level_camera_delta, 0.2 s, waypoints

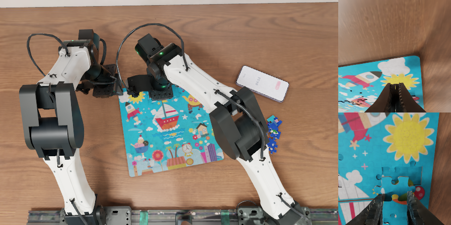R -58 842 361, -20 98 4, -18 -8 98, 25. L -176 844 365, 35 93 -4, 7 1 100, 0. Camera 890, -1 95 33, 100 2 0

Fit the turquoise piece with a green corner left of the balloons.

R500507496497500499495 L500500500500500500500
